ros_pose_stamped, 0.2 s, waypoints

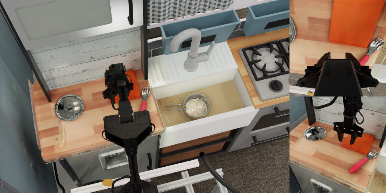R 325 -14 61, -3 5 -100, 14 -99 -5, 30. Camera -194 28 1100, 43 -11 -90, -24 -97 0
pose: {position: {x: 0.3246, y: -0.0137, z: 0.0607}, orientation: {x: -0.997, y: -0.072, z: 0.014, w: 0.025}}
gripper: {position: 0.0299}

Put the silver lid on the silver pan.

pose: {position: {x: 0.3290, y: 0.0171, z: 0.0585}, orientation: {x: -0.996, y: -0.086, z: 0.013, w: 0.021}}
gripper: {position: 0.0306}
